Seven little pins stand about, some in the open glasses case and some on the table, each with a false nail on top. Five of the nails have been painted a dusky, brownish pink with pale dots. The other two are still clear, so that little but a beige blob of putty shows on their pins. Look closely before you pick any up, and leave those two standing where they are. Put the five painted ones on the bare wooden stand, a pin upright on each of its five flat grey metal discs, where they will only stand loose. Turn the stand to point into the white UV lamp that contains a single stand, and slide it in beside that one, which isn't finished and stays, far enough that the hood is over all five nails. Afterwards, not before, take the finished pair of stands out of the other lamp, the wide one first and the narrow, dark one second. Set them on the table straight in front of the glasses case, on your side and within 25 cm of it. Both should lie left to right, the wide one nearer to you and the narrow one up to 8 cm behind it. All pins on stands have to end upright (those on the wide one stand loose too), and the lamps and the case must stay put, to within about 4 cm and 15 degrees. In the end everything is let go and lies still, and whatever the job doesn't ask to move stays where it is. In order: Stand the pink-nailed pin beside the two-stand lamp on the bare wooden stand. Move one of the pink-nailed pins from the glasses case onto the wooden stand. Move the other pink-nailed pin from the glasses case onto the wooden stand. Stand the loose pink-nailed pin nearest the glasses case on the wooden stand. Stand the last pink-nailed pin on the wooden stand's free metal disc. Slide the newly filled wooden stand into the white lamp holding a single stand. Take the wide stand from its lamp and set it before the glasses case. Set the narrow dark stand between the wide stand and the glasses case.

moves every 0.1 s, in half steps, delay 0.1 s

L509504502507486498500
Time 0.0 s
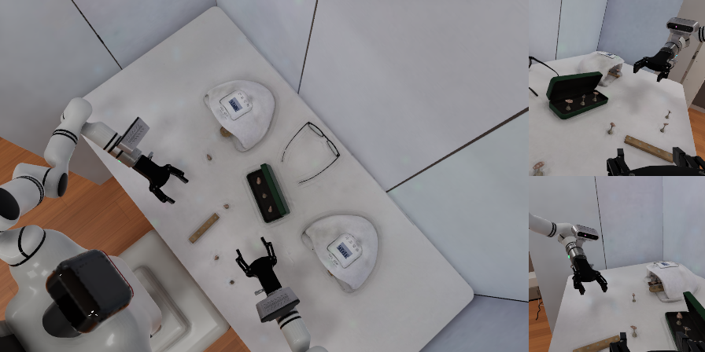C579 R493803262455535582589508545066e486751183 L444811299574545450457474414066e377753293

L517508504512474495500
L524512499518458491500
L529514503523448491500
L529514503521442491500
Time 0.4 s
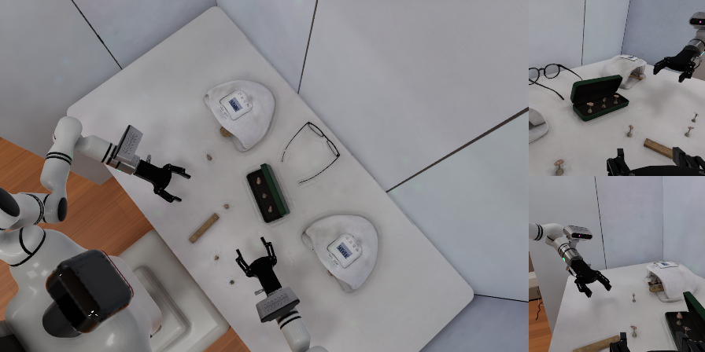C579 R493803262455535582589508545066e486751183 L448813302584547472475487404066e375756277

L517510517521438491500
L506514534523436498462
L501514535520438501462
L501512543518438507474
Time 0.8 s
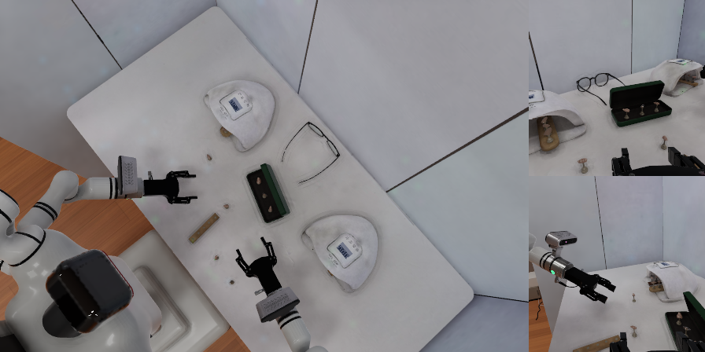C579 R493803262455535582589508545066e486751183 L454815304589543516515506401045e360752252

L501512545514436512492
L500514552501444524500
L497528556485444537500
L503516555475468545500
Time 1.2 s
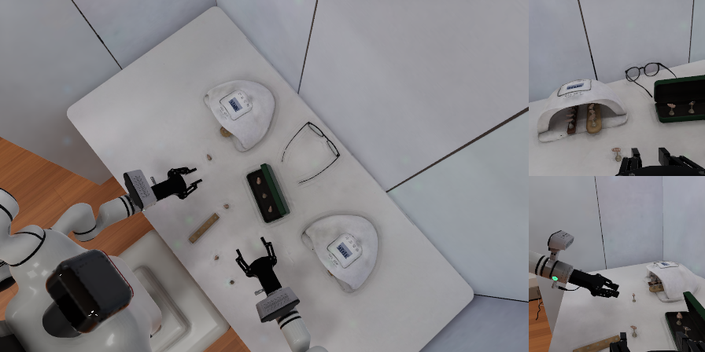C579 R493803262455535582589508545066e486751183 L455817314570550550549516414028e358749249

L504512554463486547500e518538735
L506520539450508550500e545512769
L513518532446520548500e578476758
L518512526452522538500e580458699
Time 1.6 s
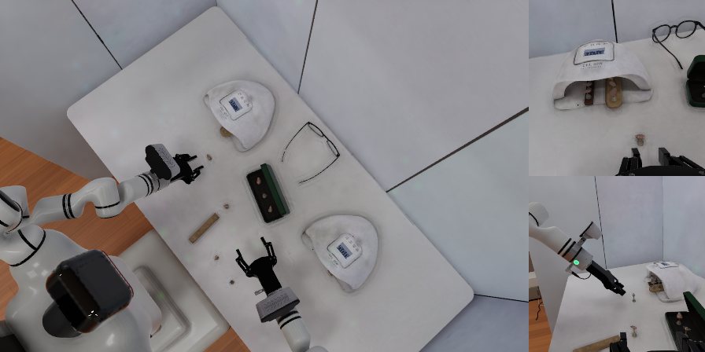C579 R493803262455535582589508545066e486751183 L454822323548578541554511416028e362753279

L522508521460520529500e579450645
L518498513482510511500
L506498505
hold
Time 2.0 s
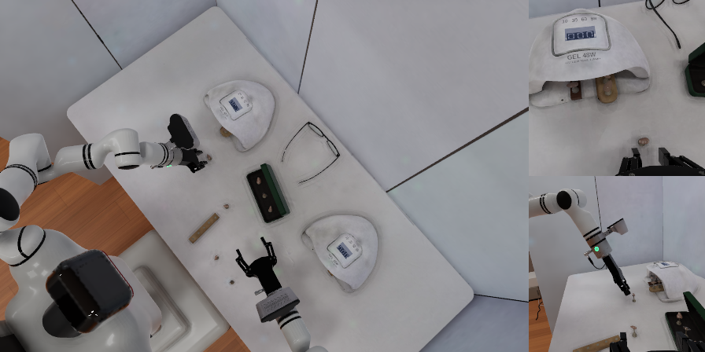C579 R493803262455535582589508545066e486751183 L457823327537591518544500410028e373747304

hold
L509510505
L516520509
L525524505
L527524505
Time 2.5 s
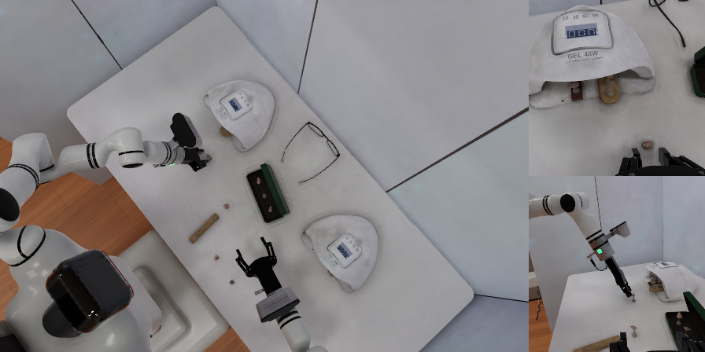C579 R493803262455535582589508545066e486751183 L458826329536591518544500410028e375747304

L521516502
L516508500
L507504498498502499472
L504500498498502499472
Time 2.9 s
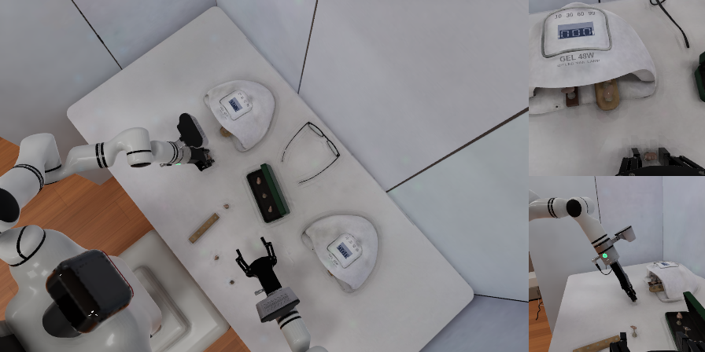C579 R493803262455535582589508545066e486751183 L462829329537591518544500410023e378747304

L502500501500500500483
L500500503500498500495
L502498501500500500495
L500498500500500500495
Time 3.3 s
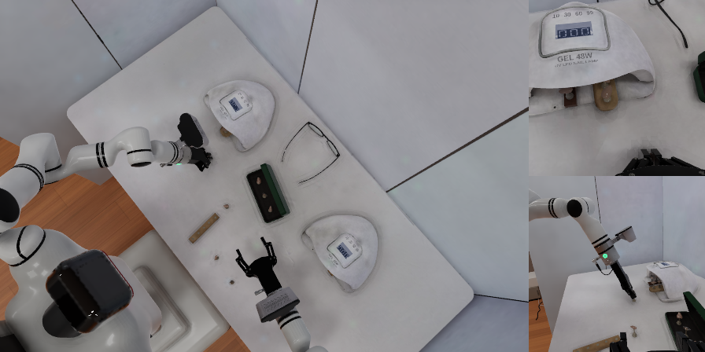C579 R493803262455535582589508545066e486751183 L462830329537591518544500410006e379747304

L501486496
L501474496
L501468464500498500495
L503466434502494501495
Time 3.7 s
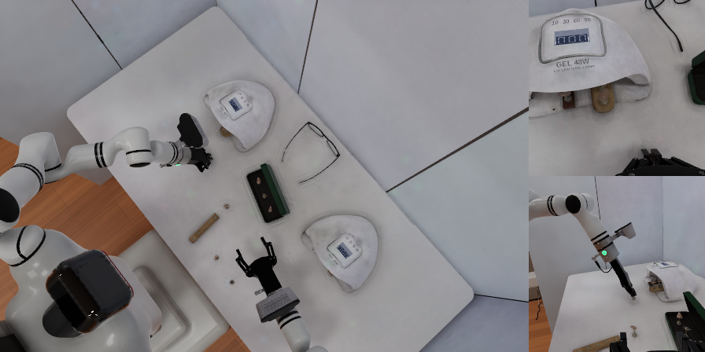C579 R493803262455535582589508545066e486751183 L462826327537591518544500410006e379747304

L507476393500494500495
L508482379500492500495
L509492369499492502495
L512494368498492499495e536520449
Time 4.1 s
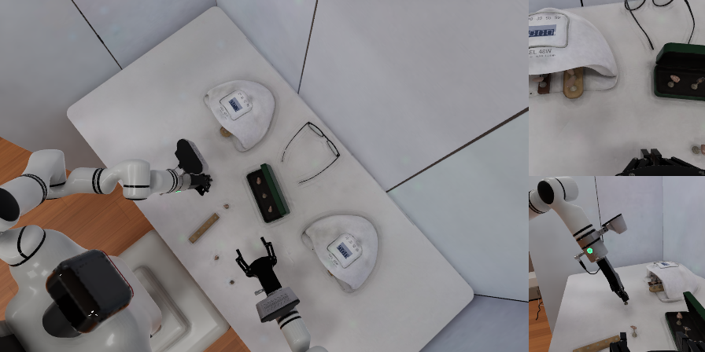C579 R493803262455535582589508545066e486751183 L463821307535591521550501413006e381752295

L512502381498494499495e534512463
L513504401502496501495
L510510435
L509514455e520498501
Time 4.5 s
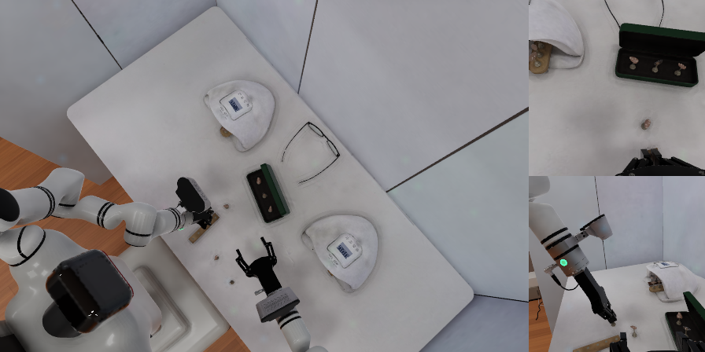C579 R493803262455535582589508545066e486751183 L465822286534591522554500416006e387755286

L502512486e510494516
hold
hold
hold
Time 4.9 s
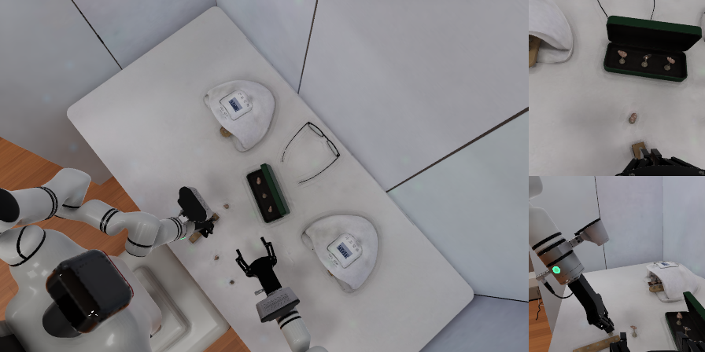C579 R493803262455535582589508545066e486751183 L466823282534591522554500416006e390755286

hold
L506506508
L511512512
L509514511
L508514506e516486537
L505510504e518482544
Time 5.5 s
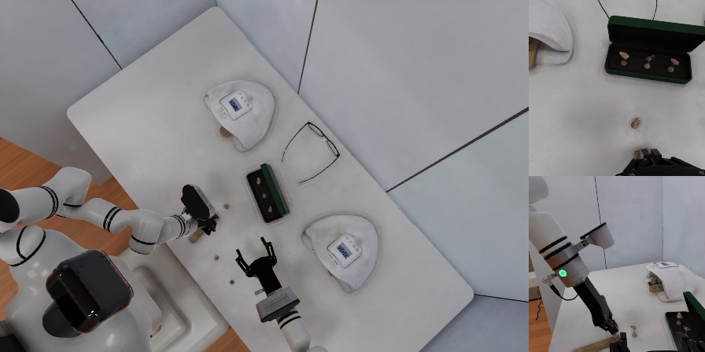C579 R493803262455535582589508545066e486751183 L467826283534591522555500416006e391755287

L502504507
L500504500501500498514
L498504499500500500513
L498502499500500500510e510488522
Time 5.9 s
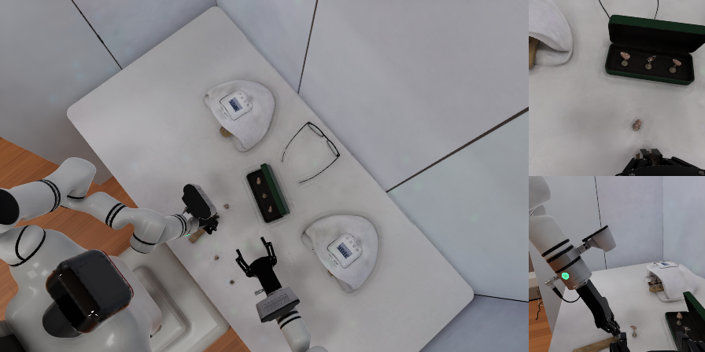C579 R493803262455535582589508545066e486751183 L468827284534591523554500416012e393752292

Le512488523
L497484500
L494470495
L500462503499500502500
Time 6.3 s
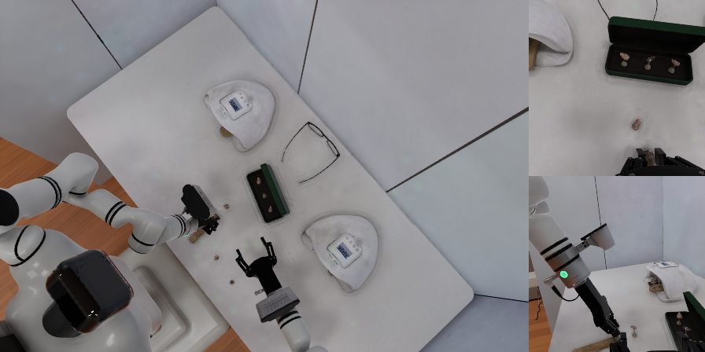C579 R493803262455535582589508545066e486751183 L468825284535591523554500416017e395751295

L507460514499502502500e527474539
L539468541499508502510e542458556
L565476568499514504510
L585488585499514504507
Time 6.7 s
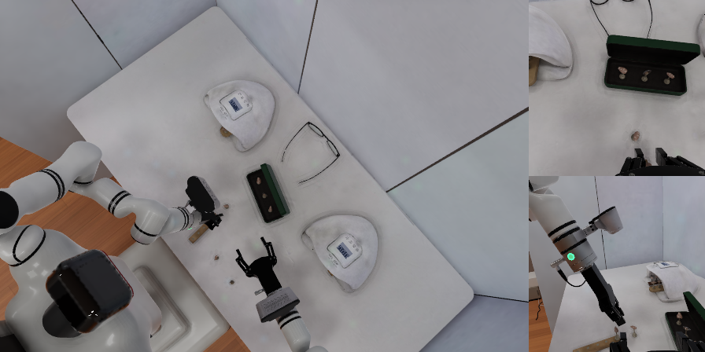C579 R493803262455535582589508545066e486751183 L472819289534592519550500413023e400746301

L590500582498514506500
L585508572497512503500
L582510561496510502500
L557512538
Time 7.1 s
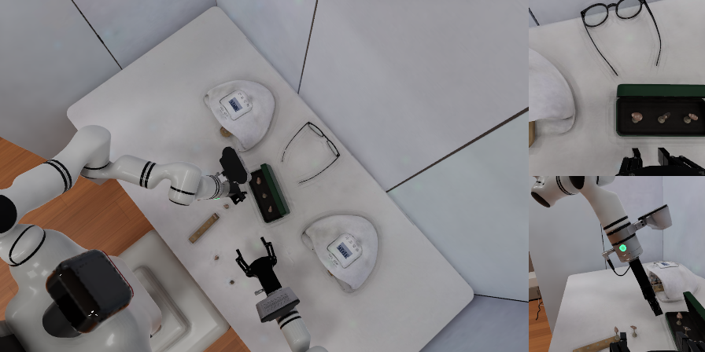C579 R493803262455535582589508545066e486751183 L489821305531594515540501408027e410737306

L540508518
L520504498
L511496496
L507494495
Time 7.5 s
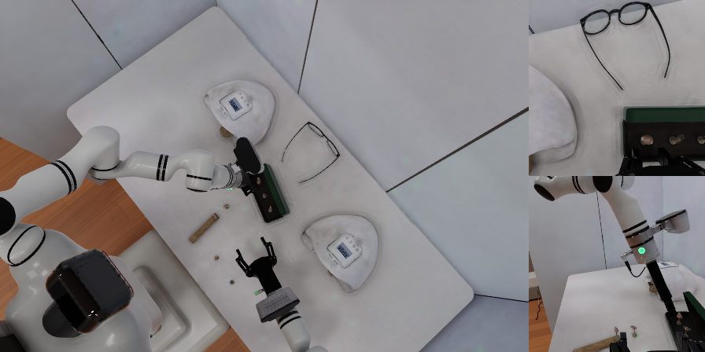C579 R493803262455535582589508545066e486751183 L495823310531594514539500408027e416734305

L505496497
L504496498
L504496498
L503496500
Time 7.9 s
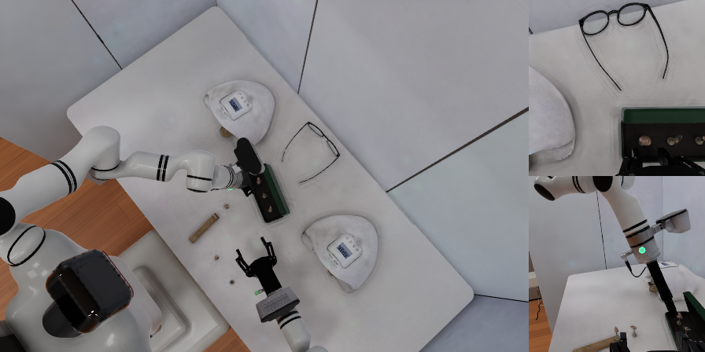C579 R493803262455535582589508545066e486751183 L495823309532594513539500408027e416734305

hold
hold
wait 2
L507512504
L515522504
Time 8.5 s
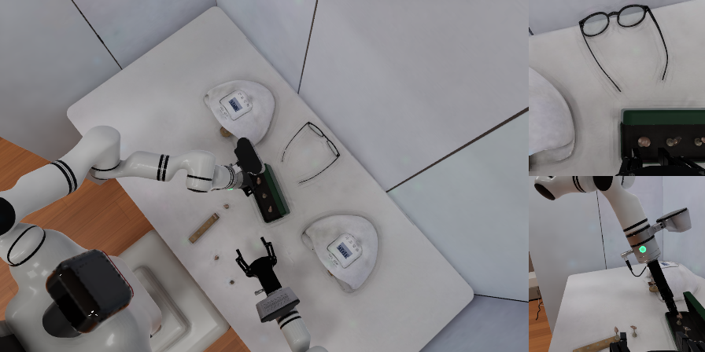C579 R493803262455535582589508545066e486751183 L495823310532594514540500408027e417734305

L518526500
L523526498
L517518499
L511510496
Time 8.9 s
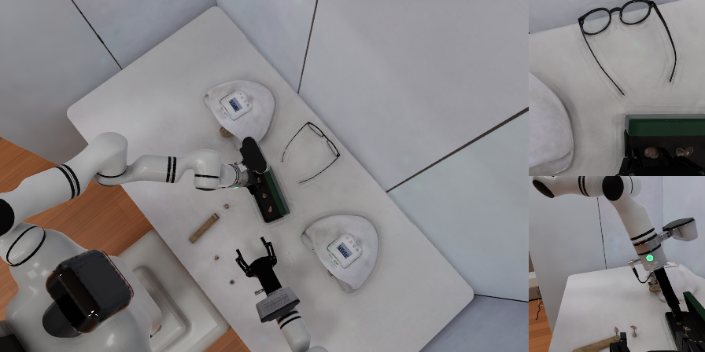C579 R493803262455535582589508545066e486751183 L498828312531594514540500408027e421733301

L507504495500502500473
L501502496500502500473
L502502494498500499484
L498502499500500500495
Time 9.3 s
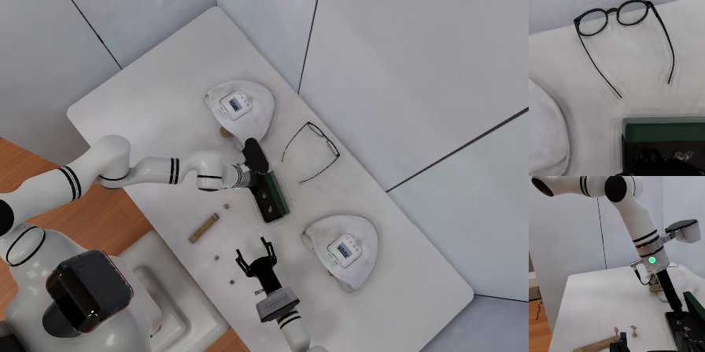C579 R493803262455535582589508545066e486751183 L500828311532594514539500408005e422733300

L497504500499500502495e502494504
L498504499499500502495
L500486500
L497470500
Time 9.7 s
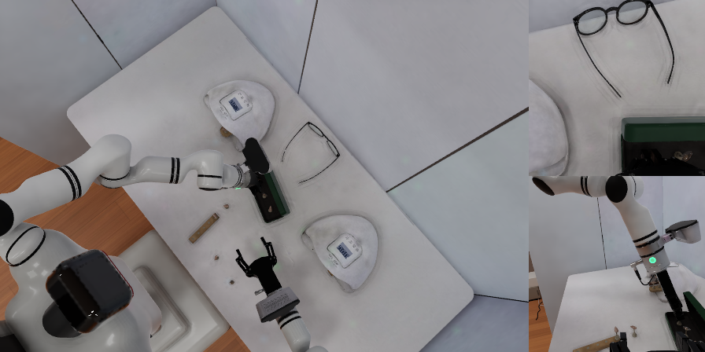C579 R493803262455535582589508545066e486751183 L500828311532594513539500408005e422732301

L485462496
L472464490502498501495
L440468462502494501495
L417468443502490501495
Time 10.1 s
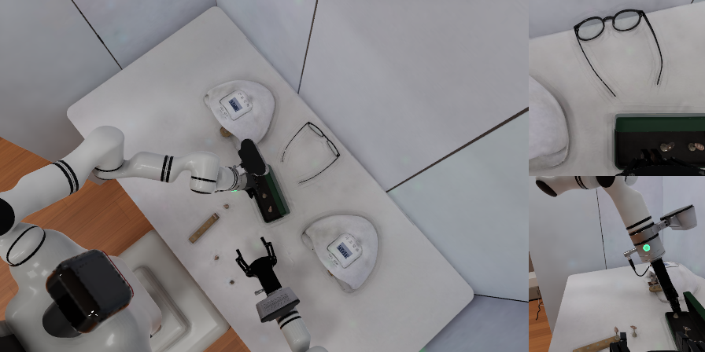C579 R493803262455535582589508545066e486751183 L497820307532594513540499409005e418733305

L399480430500492503495
L398486429500490503495
L393500422500490503495
L395508416500494503495
